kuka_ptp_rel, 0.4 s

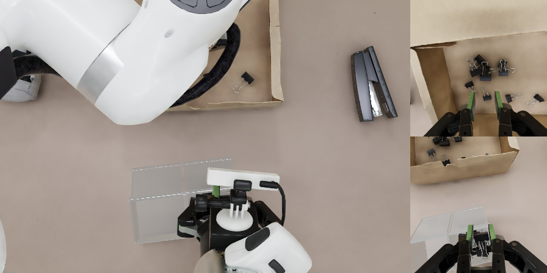R joints 9 -19 50 -152 -22 152 83, 300 -49 77, 46 -2 -89, -6 -100 0, 25. L joints -39 22 0 -100 7 121 -39, 516 24 68, 3 9 -100, 0 -100 -9, 36. Camera 362 -8 805, 3 -1 -100, 0 -100 1

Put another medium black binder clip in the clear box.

R: PTP_REL {A1 2.04, A2 -1.19, A3 -3.05, A4 -0.49, A5 1.99, A6 -0.18, A7 -3.59}
R: GRIP(35.1)
L: PTP_REL {A1 0.40, A2 1.71, A3 -0.09, A4 -1.74, A5 -0.02, A6 3.85, A7 0.46}
L: GRIP(36.8)
